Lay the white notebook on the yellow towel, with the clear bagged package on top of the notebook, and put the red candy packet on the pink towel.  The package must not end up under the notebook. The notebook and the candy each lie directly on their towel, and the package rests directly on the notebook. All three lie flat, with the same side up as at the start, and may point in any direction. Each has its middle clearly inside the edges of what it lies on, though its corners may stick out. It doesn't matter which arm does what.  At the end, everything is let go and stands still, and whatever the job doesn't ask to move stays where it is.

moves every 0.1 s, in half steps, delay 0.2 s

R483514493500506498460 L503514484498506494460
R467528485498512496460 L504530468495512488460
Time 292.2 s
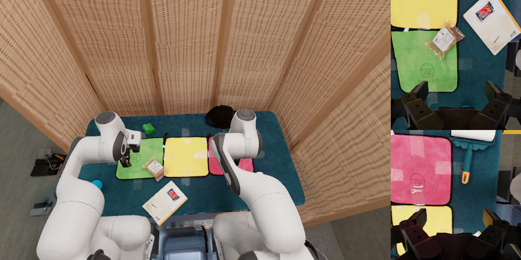C557 R548730358501600497504497400085e553643242 L424728354501600501506501400085e429643235

R446546476498520494460 L508548448492520479460
R430562469498526494460 L513562433490526473460
R432564469500524494460 L519560433490524473460
R432566467500526494460 L521562429490526471460
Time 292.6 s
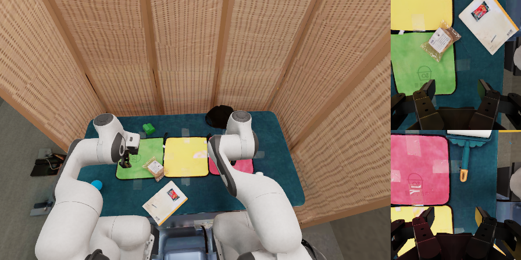C557 R542734355504600495496495400048e552643242 L423734349508600496498497400051e428644234

R432566467500528494460 L526560426490528469460
R438560469500526494466 L525554432492526471463
R436562469498526494476 L525556430492526471472
R432566469498528494485 L526558428490526469481
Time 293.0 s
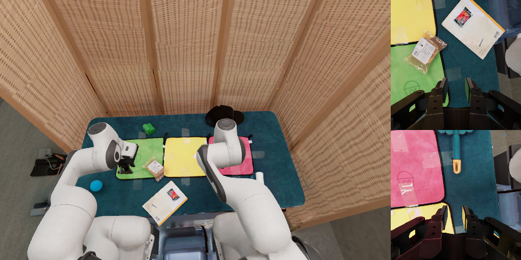C557 R534741351507600495485496401015e550643242 L424742341518598491487493401020e425645233

R436562473498526496494 L525552434492524471490
R434566471498526494500 L525554434490526469500
R430568471496528494500 L527556434490528469500
R436564471496526494500 L527552440490526471500
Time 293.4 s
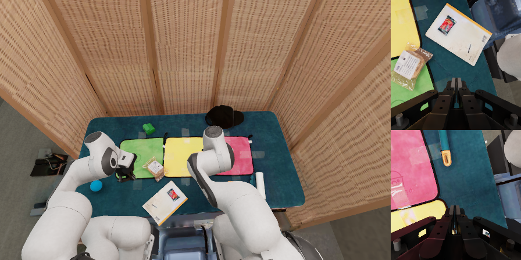C557 R523750346510599493471497404001e548642244 L425751332528594483473491404001e422645232

R432568469496526494499 L525556440488526471499
R430570469496528496499 L523558440488526471499
R434566471496526496499 L520554445488524473499
R432568469496528496499 L520558443488526471499
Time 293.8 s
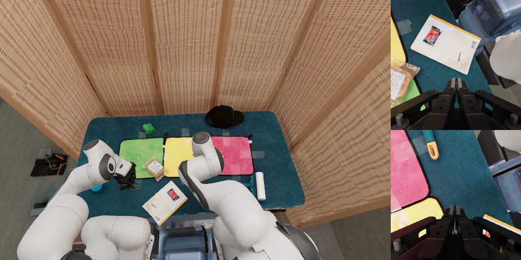C557 R515757343513599492461497408001e546640248 L427757324536590477462492408001e419644234

R428570469496528494499 L520562443488528471499
R432564471496526496499 L518558449488526473499
R428568471494526496499 L516564449488526473499
R426570470494528496499 L514570449488526473499
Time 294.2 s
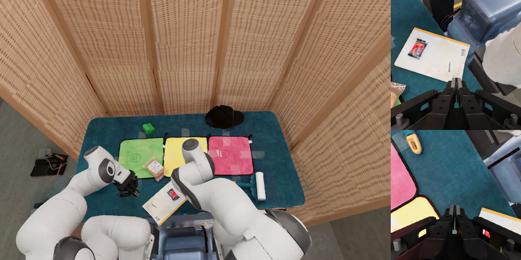C557 R507765338515598490450499414001e543638255 L429765316544584467449493414001e417642241

R432566473494528498499 L512570453490522475499
R441568480494526498499 L509570455490520477499
R455564487494522498499 L507566460491518481499
R465560491494520496499 L505558466493516483499
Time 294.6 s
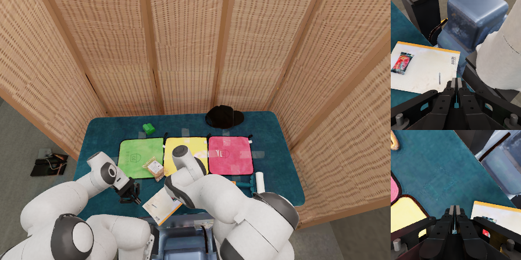C557 R498773334516598488440500420001e540637265 L431773309549576458439495421001e414638253

R472552494494516498499 L502552472493514485499
R474544496494514498499 L502542478495512490499
R480538498496512500499 L499536486495510492499
R486534499496510500499 L496532494497508492499
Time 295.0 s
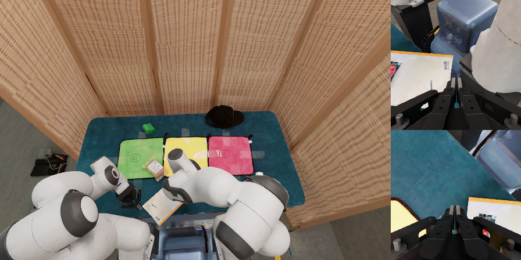C557 R494780333517597485433500426001e538636276 L432780303551571451432498426001e415636267

R490532499496508500499 L496530498496506494499
R492532499498508498499 L496530500496506494499
R492530499498508498499 L496530498496506494499
R490528499498506498499 L496528498498506494499
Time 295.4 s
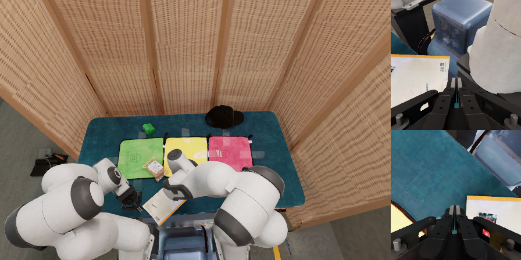C557 R494783333517597484431500428001e538637282 L432783303552569449430499428001e416636275

R490522497 L494522500
R490518499 L494516500
R492514499 L496512502
R494510500 L500510502
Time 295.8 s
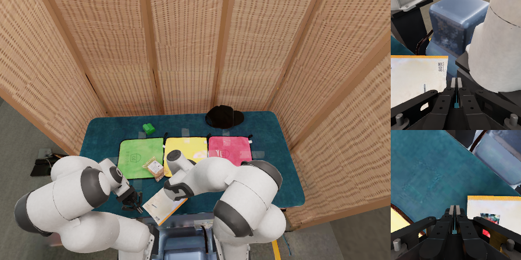C557 R494786332518597483429501429001e537637286 L431785302552567447429500430001e417636282

R494510500 L500508502
R494508500 L500508502
R494508500 L500506500
R496506500
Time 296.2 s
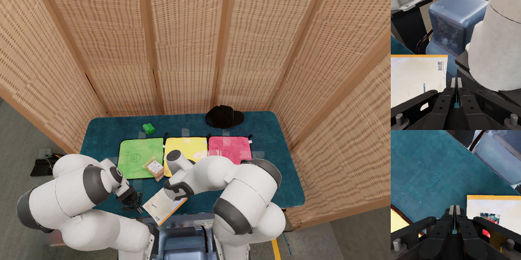C557 R493786333518597483429501430001e537637287 L431786302552567447429500430001e418637284

R498504500
hold
hold
hold
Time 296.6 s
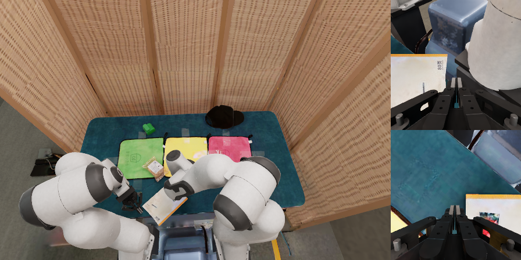C557 R493787332517597482429500430001e537638289 L431786302552567447428500430001e418637285

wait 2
R500504498 L500504502
R500510498 L500510504
R498514496 L498514504
R498518494 L496518502
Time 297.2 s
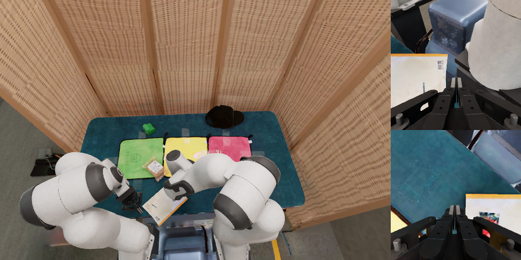C557 R492787333518597483429501430001e537638290 L431787303553567448429501430001e419637286

R498522494 L496520500
R498524494 L496522500
R500520496 L496520500
R500520496 L496520500
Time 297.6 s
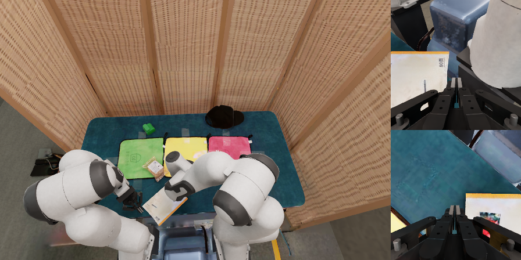C557 R492789332518597484429501430001e537638293 L431789303553567448429502429001e420638290

R502522498 L496522500
R502522500 L498522498
R502520500 L498520498
R502522500 L500520498
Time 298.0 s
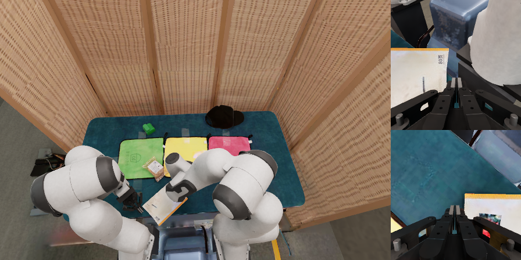C557 R492792332518597484429501429001e537639296 L431791303553567449430502429001e421639294

R500522500 L500520498
R500524500 L502522498
R500520500 L502520498
R498520498 L502520496
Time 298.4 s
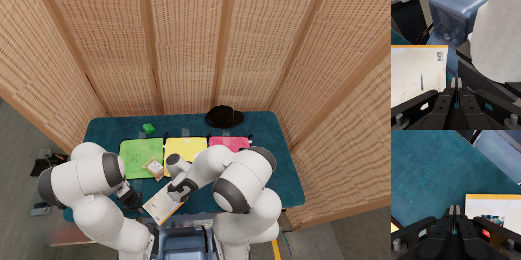C557 R492794332518597484429501430001e538640300 L431794304553567449430501429001e423640299

R498520498 L500522498
R498518498 L500520498
R498516498 L500518498
R498514500 L502514498
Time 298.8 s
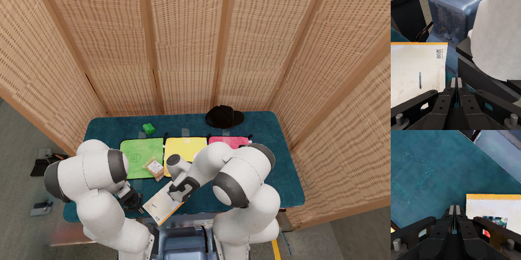C557 R492797332517597483429501430001e538641304 L431796303553567448429501429001e425642303

R498512500 L502512498
R498512500 L502512498
R500512500 L502512498
R500512500 L504512498
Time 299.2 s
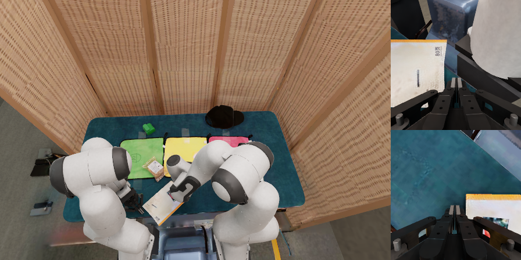C557 R492798332517597483429501430001e538642306 L430798303553567448429501429001e426643306

R500512500 L504512498
R500512502e486506505 L504512498
R500512502e484506505 L502512498
R500500500 L500500500500500500499
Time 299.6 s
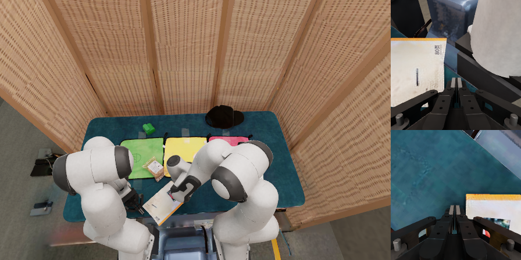C557 R492800332517597483429501430001e537643307 L431799303552567448429501430001e427644307

R500500500
L500498500
L500496500
L498494500
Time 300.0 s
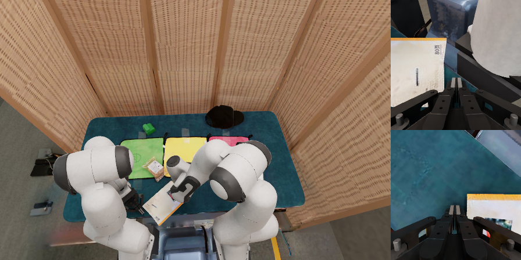C557 R492800332518597484429501430001e536643307 L431799303552567448429501430001e427644308

L498492500
L498490498
L498490498
R494500494 L500490498
R489500489496500502499 L500490496498502500499
R483498483 L500490496
R478500478 L500490496
R476500476 L500490496
R476500476 L502490496
R474500478 L510492499
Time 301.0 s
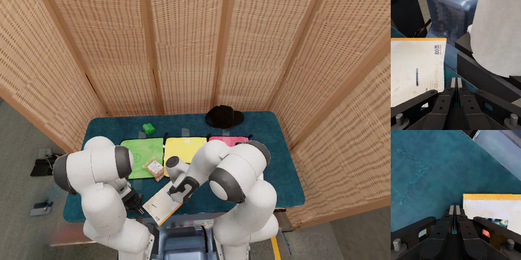C557 R490800330518597483429501429001e536643307 L430798303552567447428501430001e426644307

R471500480e481500491 L520494503
R477500484e483500491 L520494502
R477500484 L524496502
R471498482 L532496506
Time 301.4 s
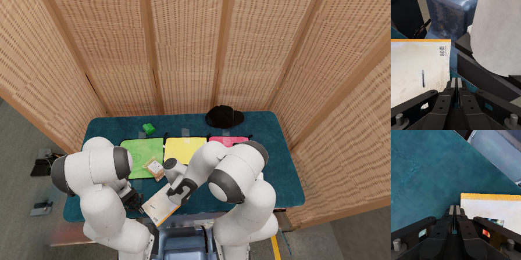C557 R488800328518597483429501430001e534643306 L430798304551568447428500430001e426643306

R471498482 L532496506
R471498482 L532496506
R471498482 L530496506
R471496482 L530492506
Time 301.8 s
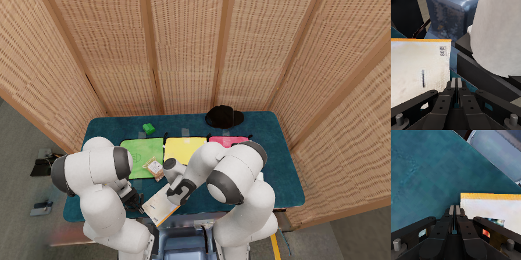C557 R488800328518597483429501430001e534643306 L430798304551568447428499430001e426643306

R471494482 L530490506
R471486482 L530482506
R471480482 L530476506
R471472484 L532468506
R471464486 L532462506
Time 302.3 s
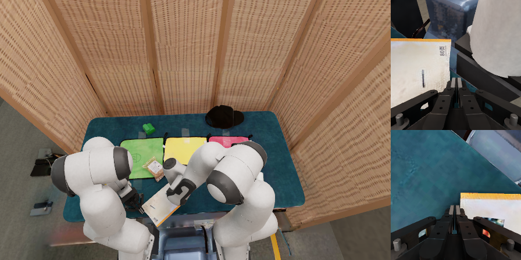C557 R488800328518597482428501431001e534643305 L430798304550568446428498431001e426643305

R471466488 L532466506500496494499
R471464490502496504499 L532464506501494492499
R471464490502496504499 L534460507501494492499
R473470488500496504499 L534464505501494492499
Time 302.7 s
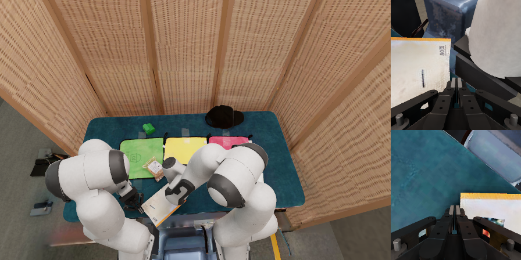C557 R488797328519597482427501432001e534642303 L430795304548569446427497432001e424641301

R475468486500494504499 L536462505501494492499
R475468486500494506499 L536460505499496490499
R475472484498496506499 L534464505499496490499
R475476484500496506499 L534470507499496490499
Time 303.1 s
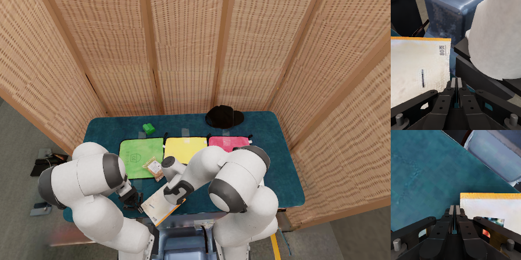C557 R487795328519597482427502431001e535641300 L430793304548569446427497431001e423639297

R473482484500496504499 L534476505499496492499
R473486484498494504499 L534478505499496492499
R473488482498496504499 L534480503499496492499
R473488484498496504499 L532480504499496492499
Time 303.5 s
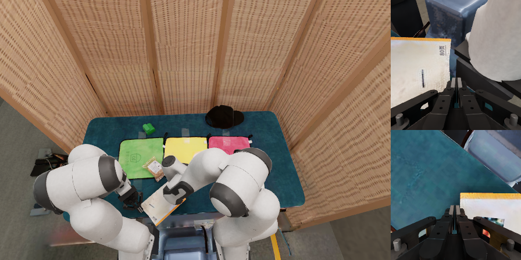C557 R488793328518597483427502431001e535640297 L430792304549569446427498431001e422639294

R471488484498496506499 L532480504499496492499
R471488484498496506499 L532480504499496492499
R471468484498496506499 L532462504499496492499
R471448484498496504499 L532442504499496492499
R482418497500500504499 L538412525501500490499
R491394509502504504499 L545390545503504490499
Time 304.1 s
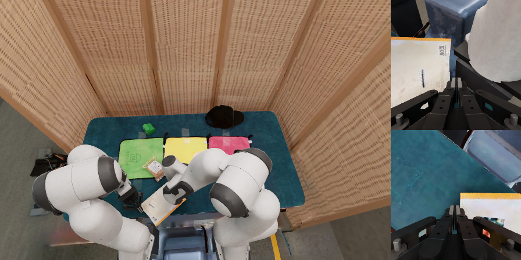C557 R488792327518597481427501432001e536639294 L430790304548568445427496432001e421638291

R504402530502506504499 L555400570503506490499
R511418545504508506499 L562416587503508492499
R511440545502506506499 L562440587500510494499
R512460547498508506499 L566460587496512494499
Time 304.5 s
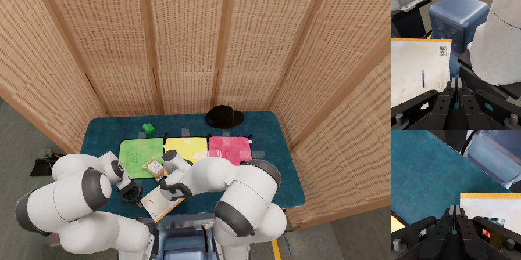C557 R491780333518597483423503436001e538637284 L433777313547569445425499434001e419636281

R516474549494508506499 L569476589494510494499
R514480549494508506499 L570486587492510493499
R514484555494506506499 L569494591492510493499
R516488557494506506499 L569498595492512493499
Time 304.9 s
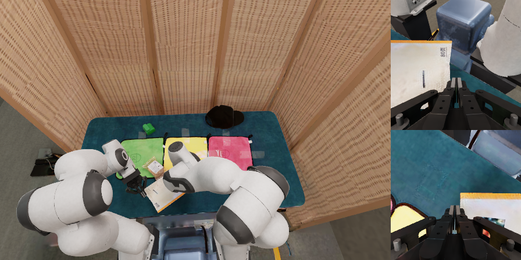C557 R497777341516597483420503440001e540636282 L437773323544570444421500438001e421636282

R512492555494506506499 L567502591492510493499
R514494557494506504499 L569504593492512493499
R516496557494506504499 L571506596493512491499
R514496555494506504499 L569506591493512491499
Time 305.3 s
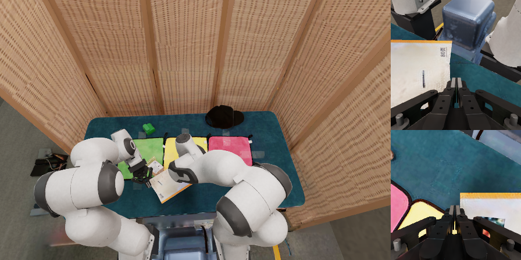C557 R502776350515597482416502445001e541636286 L442772335540570442418499442001e426638292

R516496557494506504499 L571508596493514491499
R518494559494506504499 L573510598493514489499
R516494557494506504499 L573510594493514489499
R517494561494506504499 L575512594493514489499
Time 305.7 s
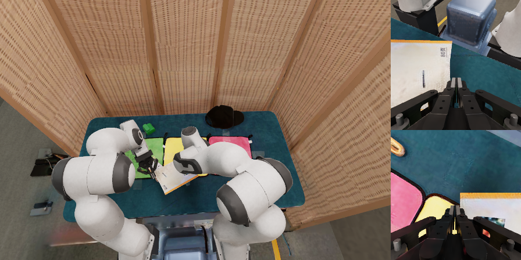C557 R508776359513597482413502450001e543637291 L447771348536571439415498447001e431641302

R517496561494506504499 L575512596493514489499
R516496559494506504499 L575512592493512489499
R517496561494506504499 L575514594493512489499
R517498563494506504499 L577516594493512489499
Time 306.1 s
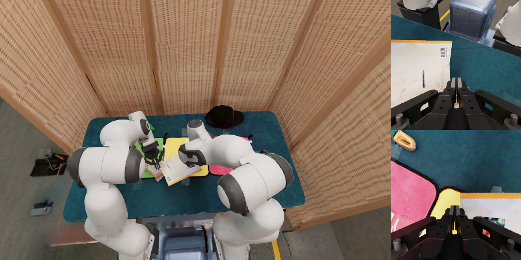C557 R514776370512597481410502456001e545639298 L453771363532571437412497453001e437647312

R517498561494506504499 L575518590491512489499
R517504561494506502499 L577524592491512489499
R517512563494506502499 L577532594491512489499
R516514559494506502499 L575536590491512489499
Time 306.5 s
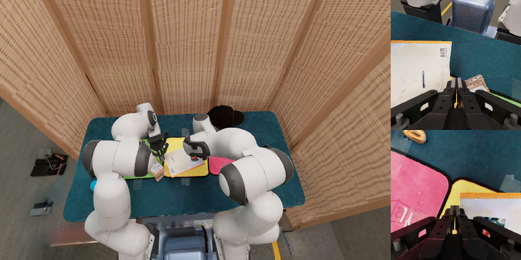C557 R519776378510597480408502460001e546640304 L457771373528571435409497458001e441653320

R512532555494508502499 L574552584491512489499
R510544551494510502499 L572566580491512489499
R505550542494510502499 L567570567491510489499
R497566534496506502499 L561586549491506489499
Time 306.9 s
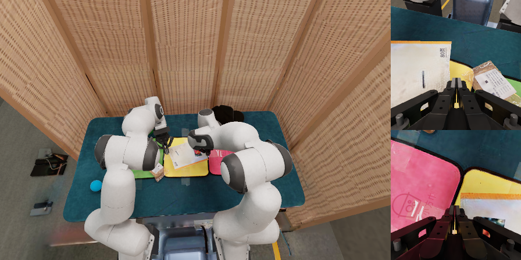C557 R524780386510597478407501464001e548644312 L462775386524571433407497464001e444662329

R490580527 L554600532491504489499
R484576521 L549592518491502489499
R483562517 L545580511491500487499
R481544515 L543564509495500488499
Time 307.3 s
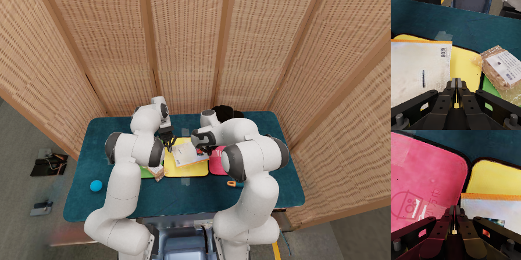C557 R527791389509597476406501467001e550649321 L465785391521570431406495467001e446672337

R481528515 L544550507497500486499
R481518515 L544542505497500486499
R483510513 L544536505499500486499
R483506513 L544534505499498486499
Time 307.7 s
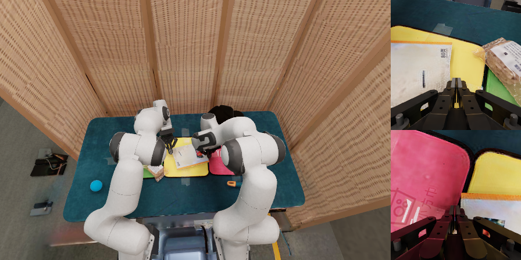C557 R527798389508597475406500467001e551652326 L465791392520568430406494467001e446677340

R483504511 L544532503499498486499
R483502511 L544530503499498486499
R483500511 L544528501499500486499
R483498511 L544526501499500486499
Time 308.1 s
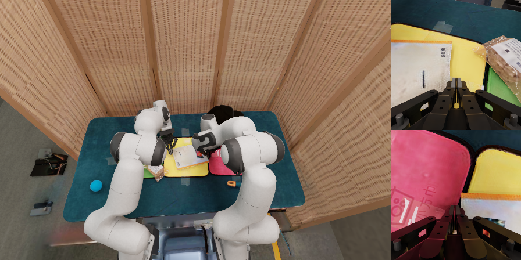C557 R527799390508597475406500467001e551653327 L465793392521568430406495467001e446679340

R491498513 L536526499499500486499
R499496516 L528526496499500486499
R507496517 L517522493499500488499
R515496517 L505518490499498490499
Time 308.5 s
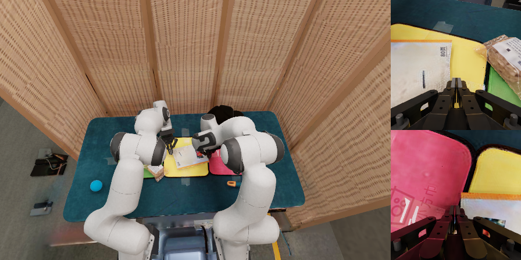C557 R527799390509597476406500467001e550653328 L465794392522568430406496467001e446679341

R525488518 L491504487501500492499
R537480517 L479496484500500494499
R539464515 L477480480
R537450511 L478464478
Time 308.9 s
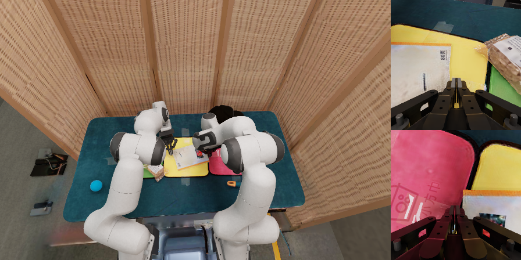C557 R529798393508597477405501468001e551653328 L464794392524567430406498466001e445679341

R530454504 L484466479
R520460496 L490476479
R511470491 L492488477
R507478486 L494498475
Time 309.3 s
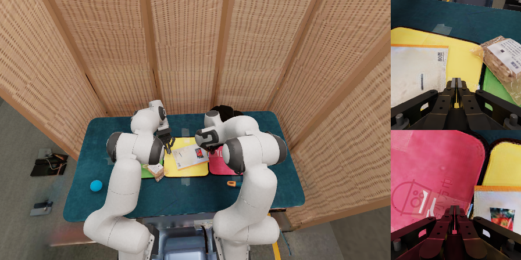C557 R532795396508597478405501468001e552653327 L462790392526568431406500465001e444677340

R507480486496498502499 L494502475496504498499
R507482484496498502499 L494502477496504498499
R505482488 L495500482
R505486490 L497498488
